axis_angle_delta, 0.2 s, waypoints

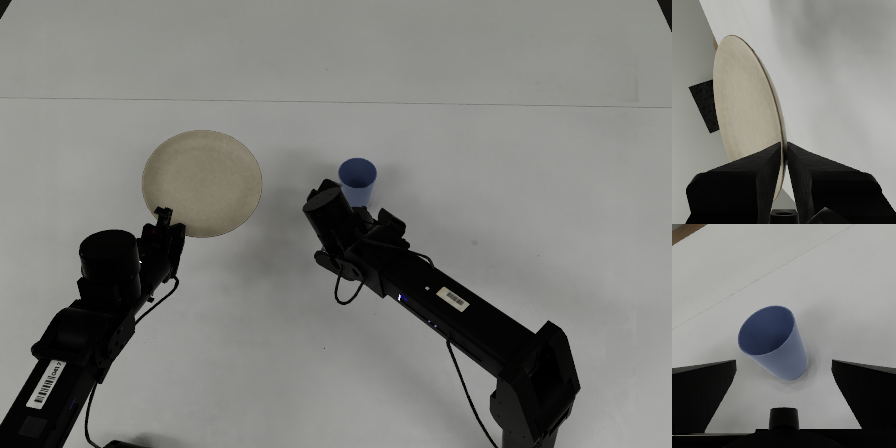R 440 -46 121, 84 -11 -53, -34 -87 -36, 82. L 341 239 179, 87 -16 -46, -38 35 -85, 5. Camera -44 -16 850, 51 1 -86, 2 -100 0

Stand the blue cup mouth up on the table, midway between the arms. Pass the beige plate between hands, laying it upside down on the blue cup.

right position: -1.9 -1.5 1.5; rotation: 0.97 0.22 -0.08 24.4; gripper: 7.8
left position: -0.2 -2.5 0.9; rotation: 0.47 -0.39 -0.79 11.4; gripper: 0.0
